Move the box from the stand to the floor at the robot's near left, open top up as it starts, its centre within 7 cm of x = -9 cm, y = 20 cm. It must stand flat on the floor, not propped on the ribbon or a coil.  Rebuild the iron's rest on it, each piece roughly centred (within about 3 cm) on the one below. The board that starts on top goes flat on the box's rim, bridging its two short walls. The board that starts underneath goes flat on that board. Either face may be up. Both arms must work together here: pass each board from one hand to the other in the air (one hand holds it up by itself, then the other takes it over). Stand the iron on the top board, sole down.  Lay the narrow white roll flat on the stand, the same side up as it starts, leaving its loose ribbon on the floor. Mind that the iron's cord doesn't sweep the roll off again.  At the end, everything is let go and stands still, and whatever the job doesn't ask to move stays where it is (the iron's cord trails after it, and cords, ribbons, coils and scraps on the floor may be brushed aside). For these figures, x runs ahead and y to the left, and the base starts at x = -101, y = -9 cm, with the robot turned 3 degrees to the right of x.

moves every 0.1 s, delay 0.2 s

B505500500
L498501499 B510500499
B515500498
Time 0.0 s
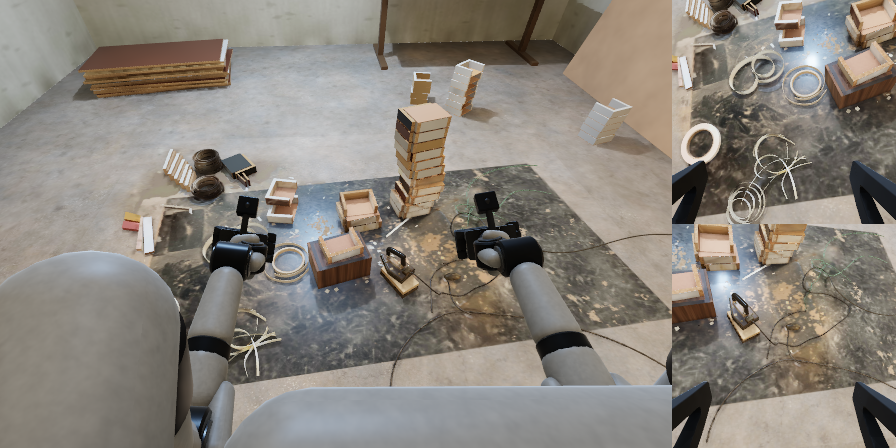C546 R589654386514564575598478501090e579604268 L448655384485565575598521501089e460604266

B518501498
B519501498
B520501498
B520501498
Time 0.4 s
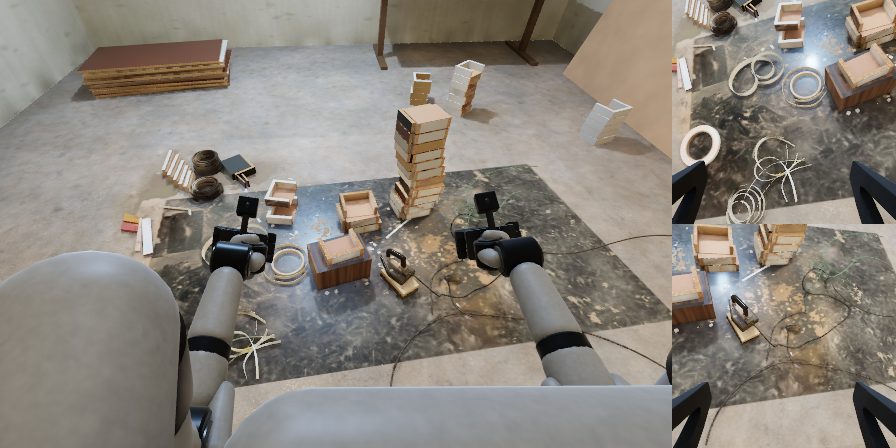C546 R587653386515564575598478499090e575603268 L445654386486565575598521500089e456603268

B520501498
B520501498
B520501498
B519501498
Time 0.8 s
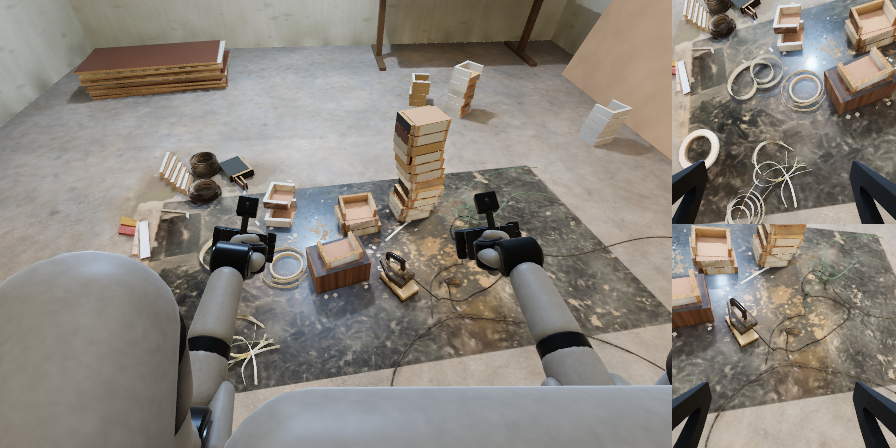C546 R587653385515564575598478500090e576603267 L446654385486565575598521500089e457603267

B519501498
B519501498
B520501498
B520501498
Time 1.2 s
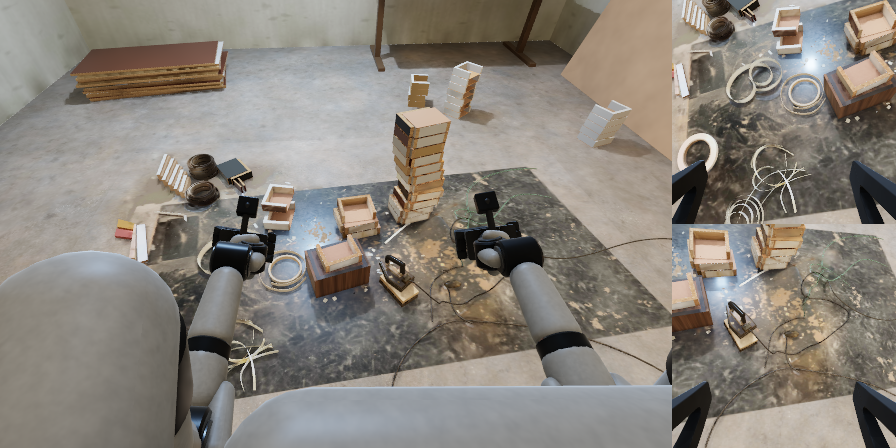C546 R586652386515564575598478500090e575602267 L445654385486565575598521500089e456603267

B520501498
B520501498
B520501497
B520501497
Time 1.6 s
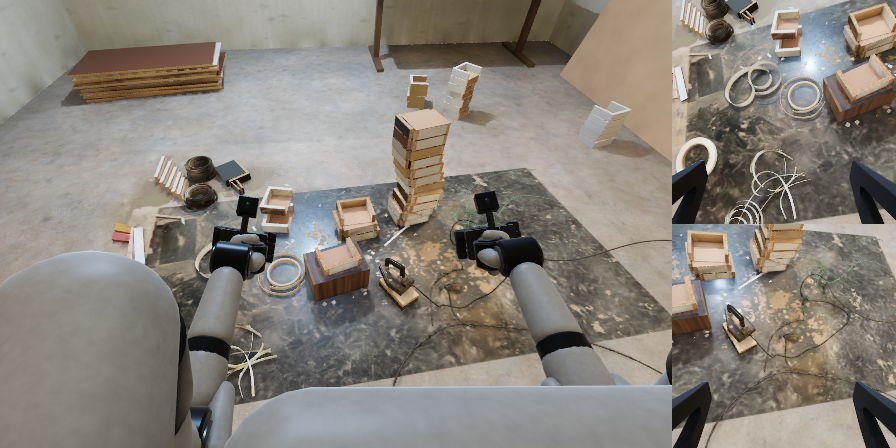C546 R587650385514564575598478501090e577600267 L446652383485565575598521501089e458601265

B519502498
B519502498
B519501498
B520501498
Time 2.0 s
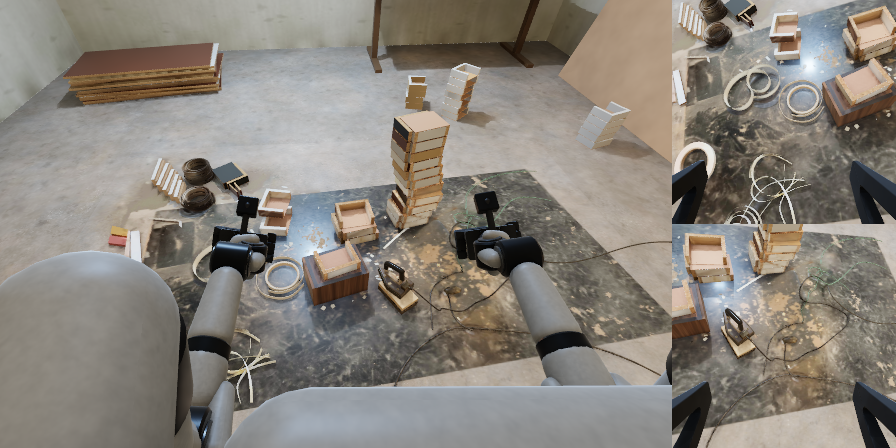C546 R585653385516564575598478499090e572603267 L443654386487565575598521499089e453603268

B520501498
B520501498
B520501498
B520501498
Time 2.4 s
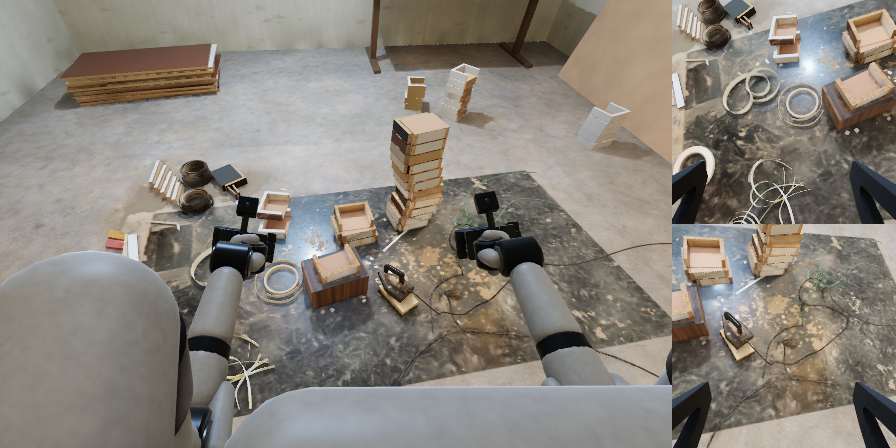C546 R588653385516564575598478499090e575603266 L446655385487565575598521499089e456604267

B520501497
B520501498
B519501498
B519501498
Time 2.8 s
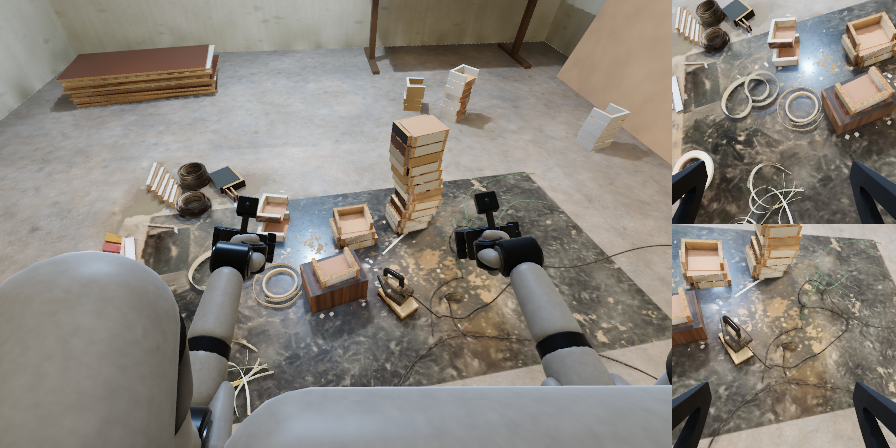C547 R584655386514564575598478500090e573605267 L442657384486565575598521501089e454606266

B519501498
B519501497
B520501497
B520501498
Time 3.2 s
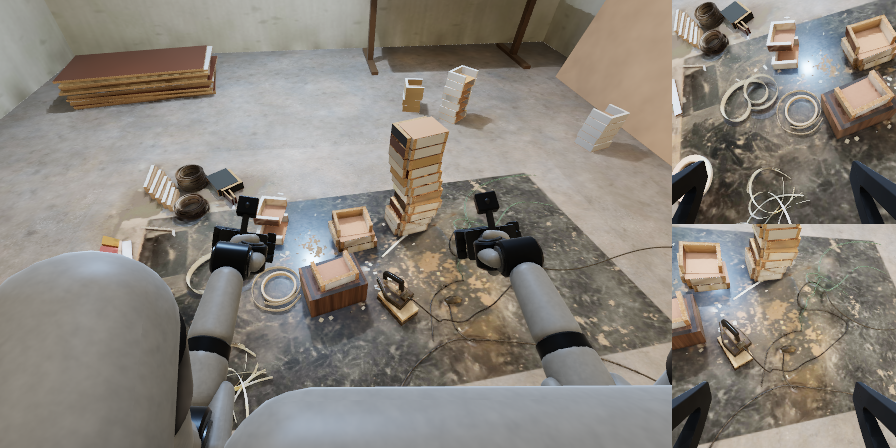C546 R589653385515564575598478500090e578604266 L447655384486565575598521500089e458604266

B520501498
B520500498
B520500498
B520500498
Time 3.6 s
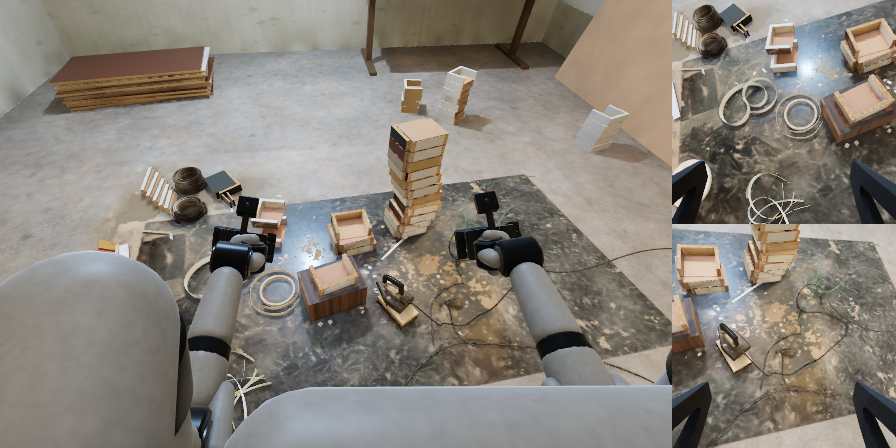C546 R587653387515564575598478500090e576603269 L445654386486565575598521500089e457603268

B520500498
B520500497
B519500497
B519500498
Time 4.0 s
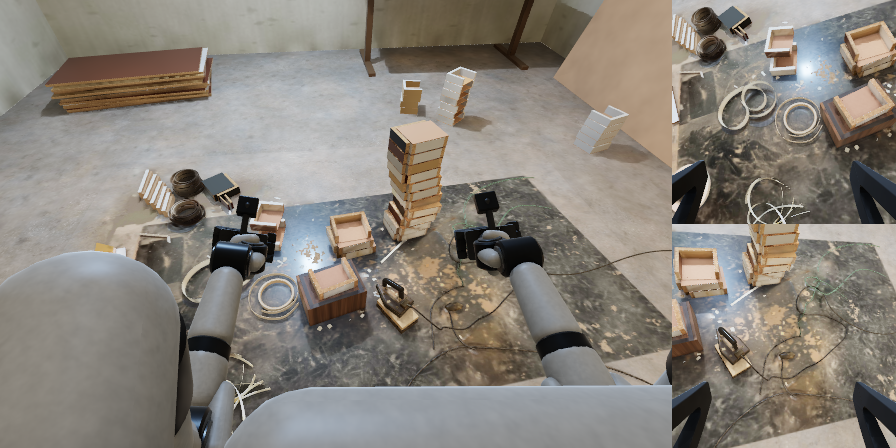C547 R587655384514564575598478500090e576605265 L445656383486565575598521500089e457605265

B519500498
B520500498
B520500498
B520499498
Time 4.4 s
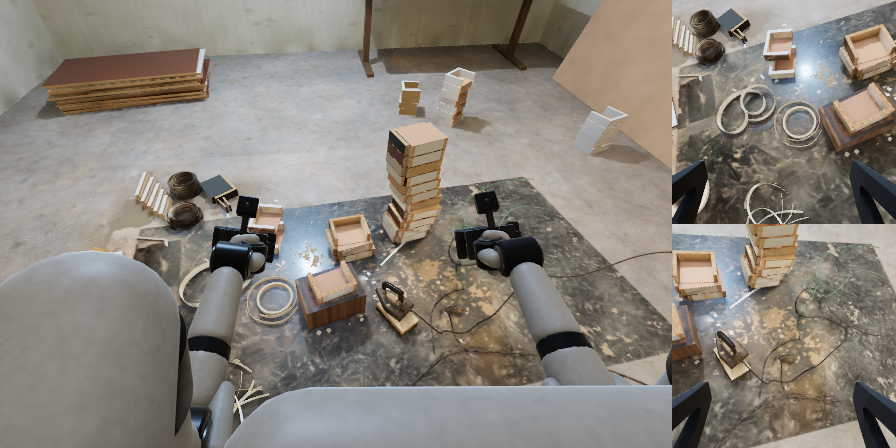C547 R586654388515564575598478500090e575604270 L445656388486565575598521500089e456605270

B520499498
B520499498
B520499498
B520500498
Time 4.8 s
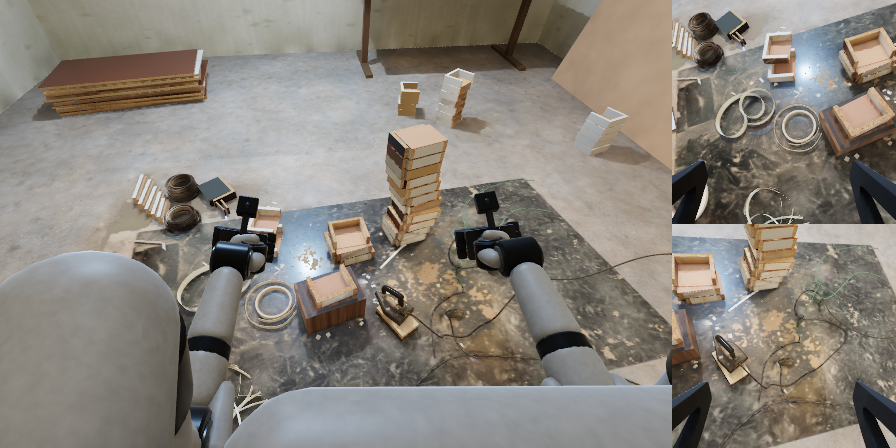C547 R584654386514564575598478500090e573604268 L442656385486565575598521500089e454605267

B519500497
B519500497
B519500498
B520499498
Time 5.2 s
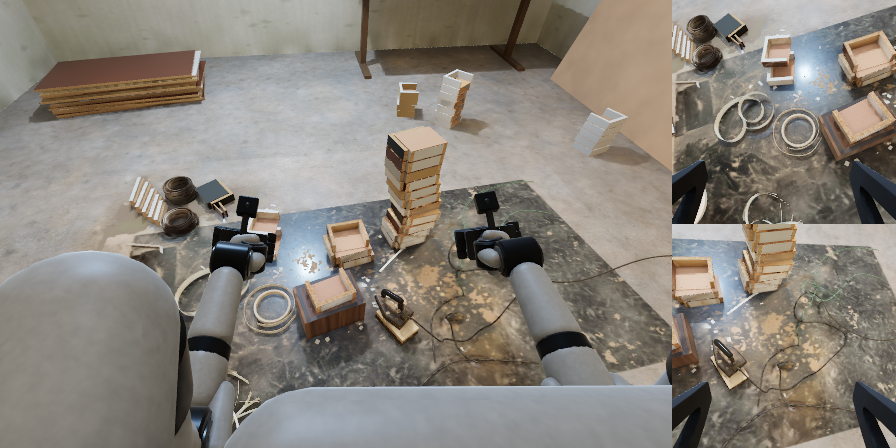C546 R586654388513564575598478501090e577604269 L445656385485565575598521502089e458605267

B520499498
B520499498
B520499498
B520499498
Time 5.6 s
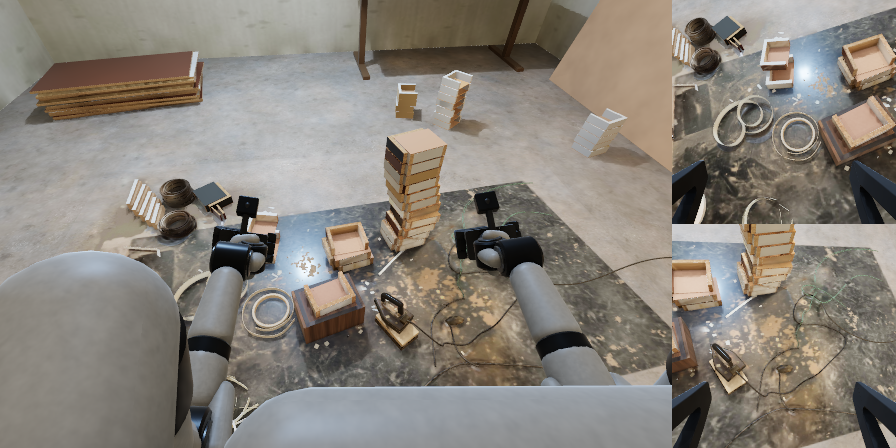C546 R584653388515564575598478500090e573603270 L443654387486565575598521500089e454603269

B520500498
B520500497
B520500498
B520499498
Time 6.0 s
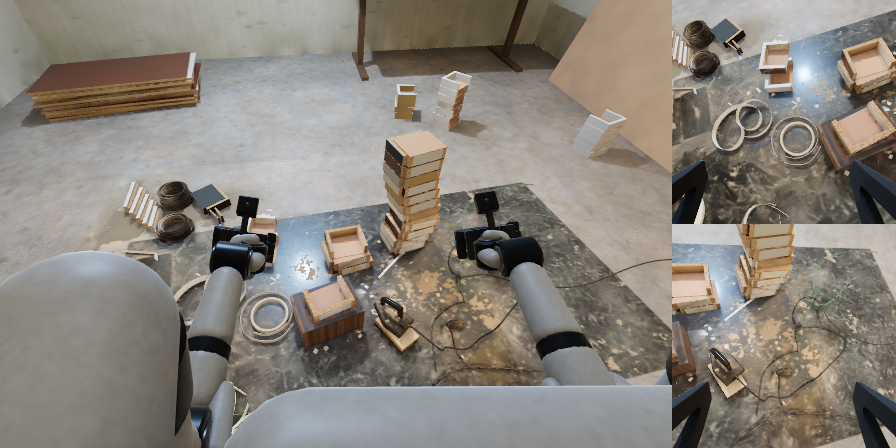C546 R588652383514564575598478501090e578602265 L447654380485565575598521501089e459603263

B519499498
B519499498
B519499497
B520500497
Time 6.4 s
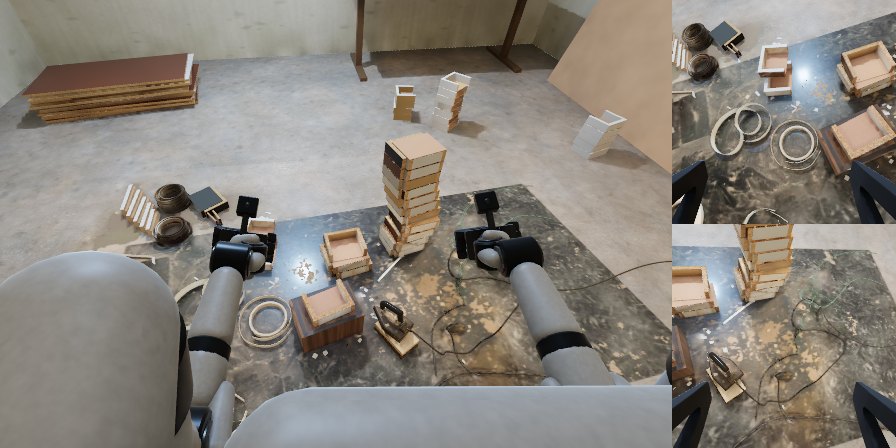C546 R586651386515564575598478499090e574601268 L444653386486565575598521499089e455602268

B520500498
B520500498
B520499498
B520499498
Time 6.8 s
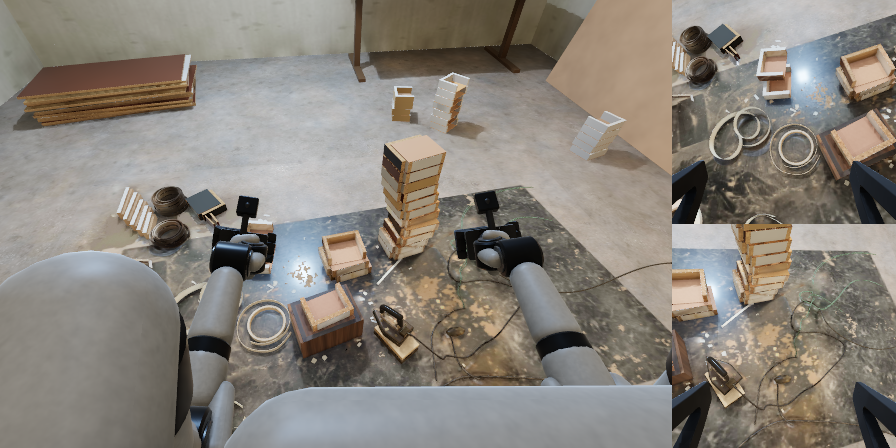C547 R586655386514564575598478501090e576605268 L444656384485565575598521501089e457605266

B520499498
B520499498
B520500498
B520500497
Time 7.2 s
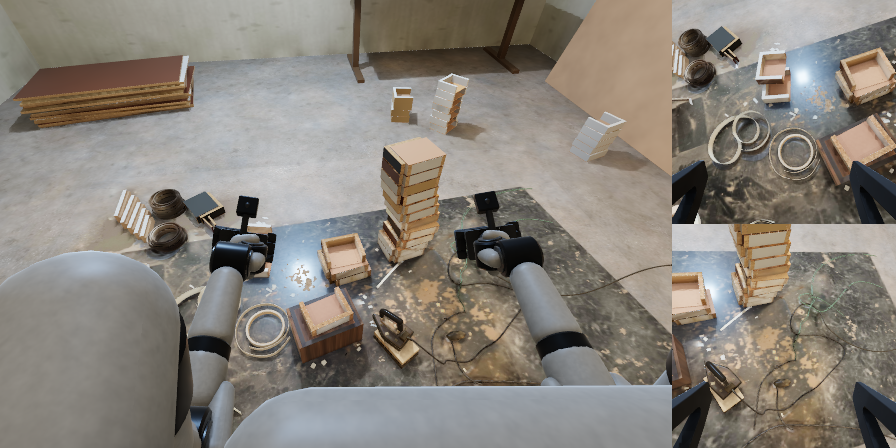C547 R588654386515564575598478500090e577604268 L446656386486565575598521500089e458605268

B519500497
B519499498
B519499498
B520499498
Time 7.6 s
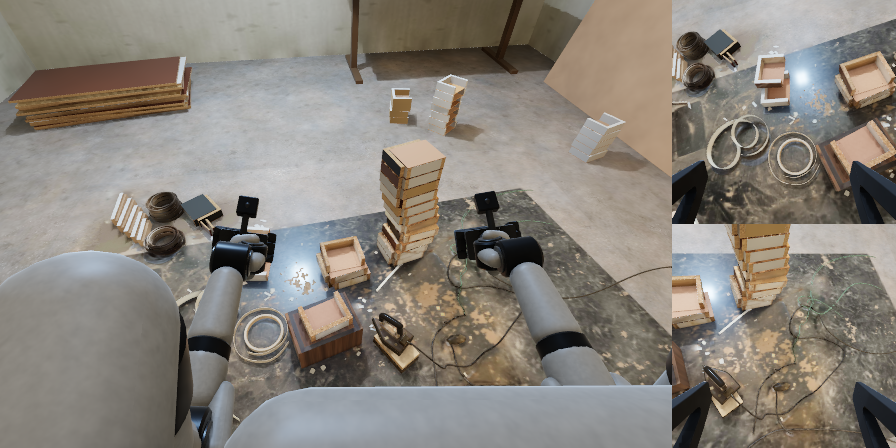C545 R587650386516564575597478498090e573600268 L445652388487565575598521498089e454601270

B520499498
B520500498
B520500498
B520500498
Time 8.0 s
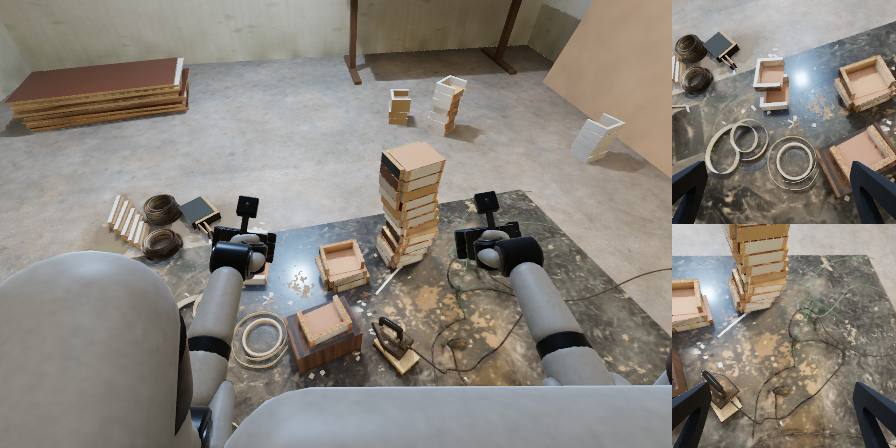C546 R585653386515564575598478500090e574603268 L443654385486565575598521500089e454603267

B520499497
B520499498
B520499498
B520499498
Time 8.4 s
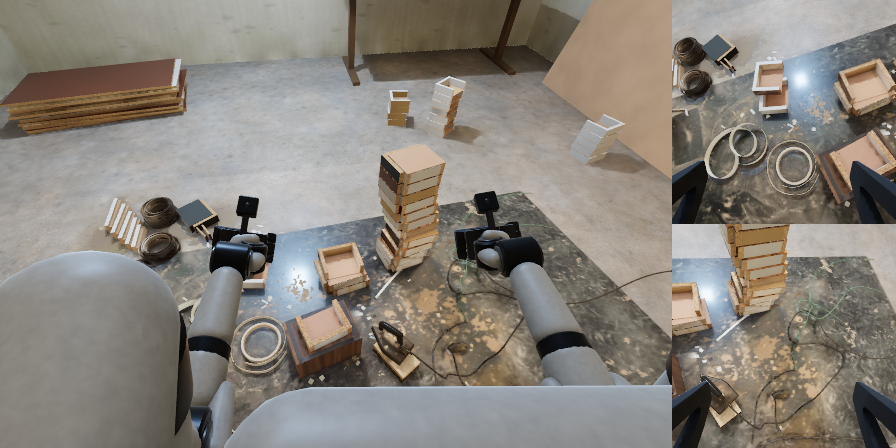C546 R584654383515564575598478499090e572604264 L442655383487565575598521499089e453604265

B520500498
B520500498
B519500497
B519499497
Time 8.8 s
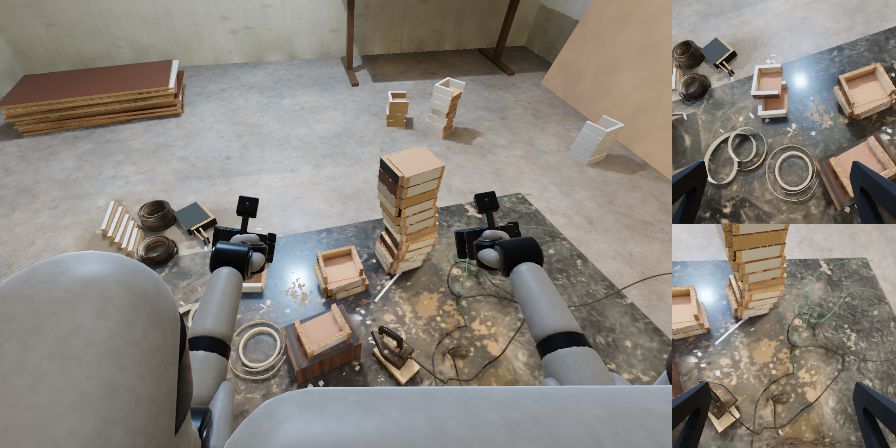C547 R589653383516564575597478498090e575603265 L447654386488565575598521498089e456603268

B519499498
B520499498
B520500498
B520500498
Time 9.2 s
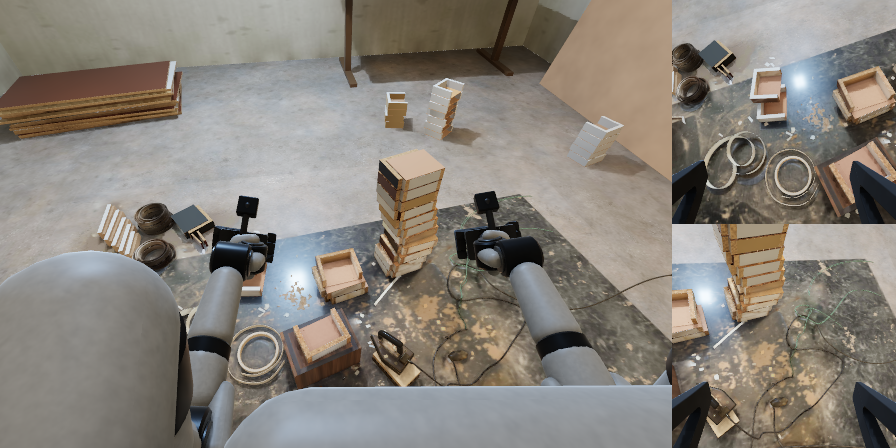C546 R588651382515564575598478499090e576601264 L446652382487565575598521499089e457601264

B520500498
B520499498
B520499498
B520499497
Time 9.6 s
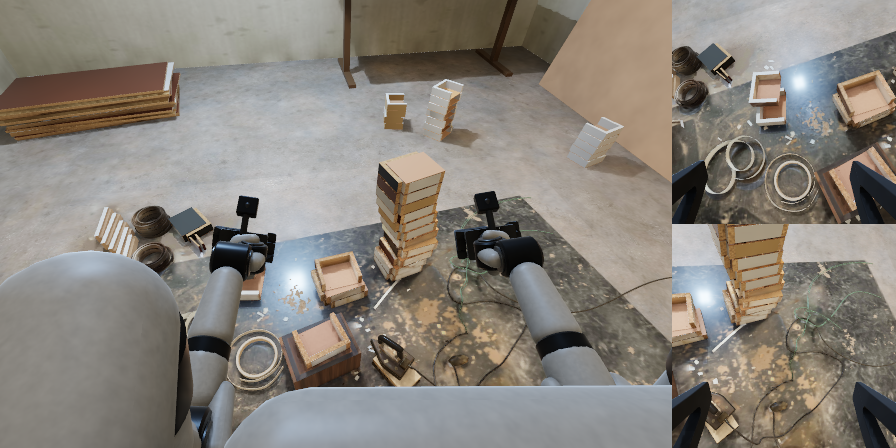C546 R587654388514564575598478500090e576604269 L445655386486565575598521501089e457604268

B520499497
B520500498
B520500498
B520500498
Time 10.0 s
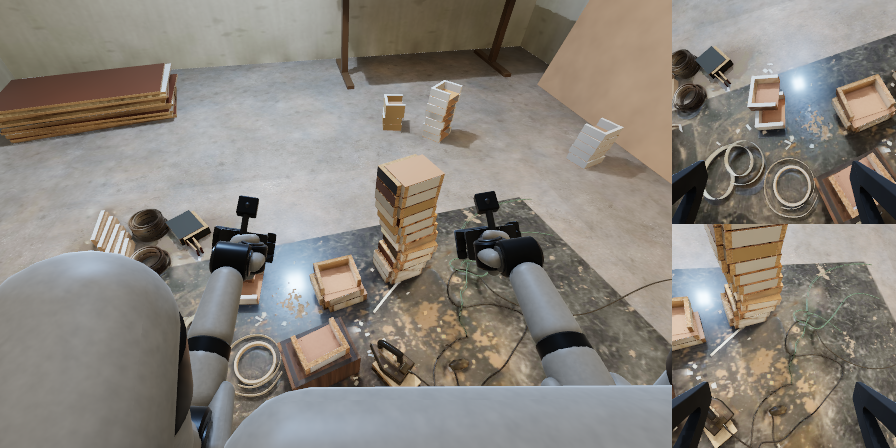C547 R590655383515564575598478499090e578605265 L448657383486565575598521499089e459606265

B520499498
B519499498
B519499498
B519500498
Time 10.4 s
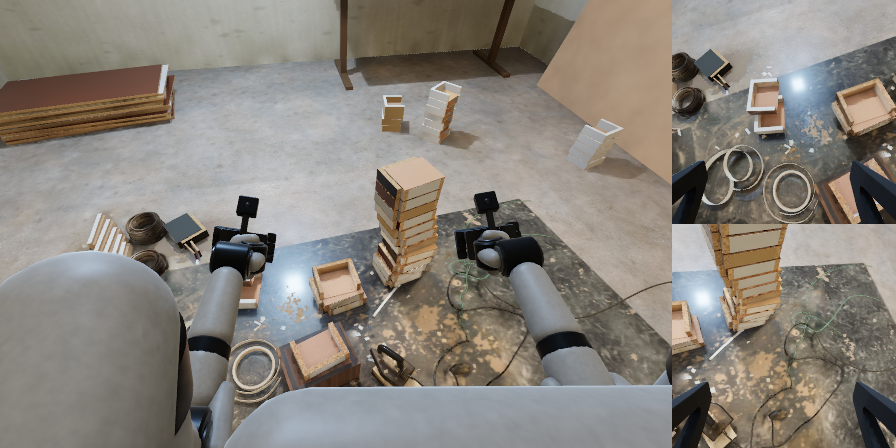C546 R581649381517564575597478496090e566599263 L440651386489565576598521496089e447600267

B520500498
B520500498
B520499498
B520499497
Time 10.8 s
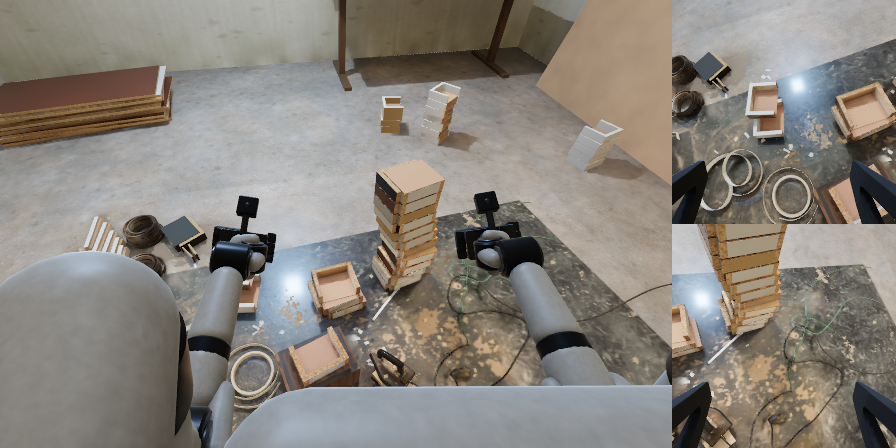C547 R589651382514564575598478501090e579601264 L447653380485565575598521501089e460602263

B520499497
B515499498
B510499499
B505499500
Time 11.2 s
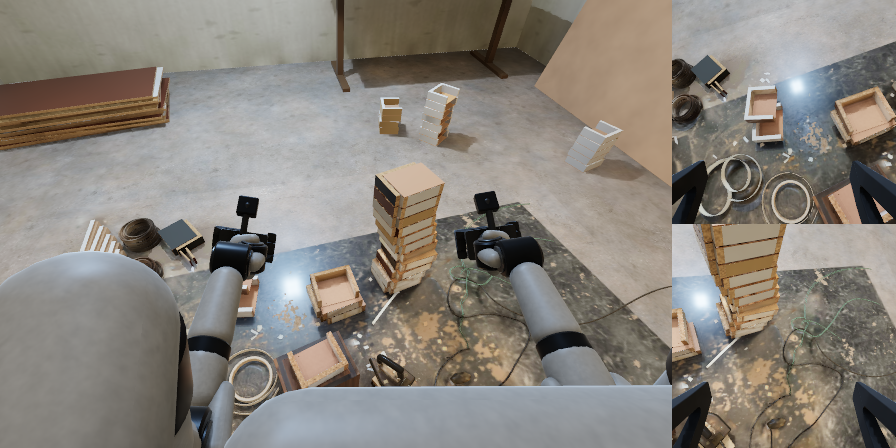C545 R587651385515564575598478500090e575601267 L445652385486565575598521500089e456601267

hold
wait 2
R498515503 L504505498499504500500
R496529507499501501500 L507509496499508500500
R497529505 L506509496499508500500
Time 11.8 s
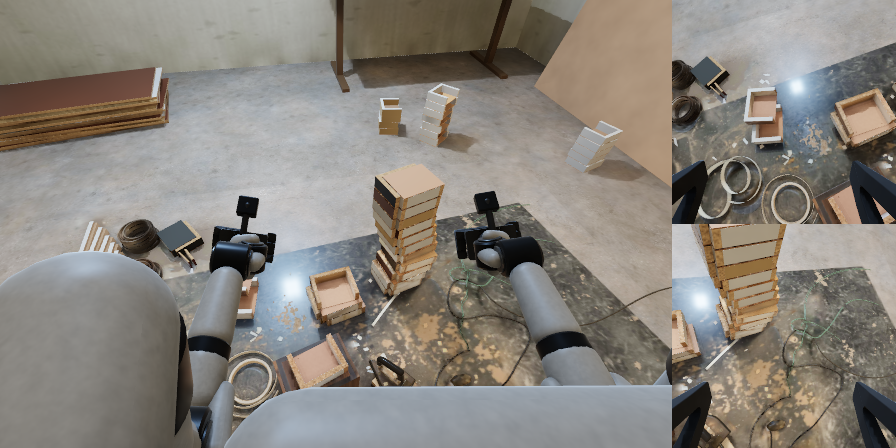C546 R587657389514564576597478501090e576607271 L445658387486565575598521500089e457607269

R494525508500501502500 L505511494499507500500
R495523514502501502500 L507513493498508500500
R493530514 L509515493498510500500
R495520508 L504510495498507500500
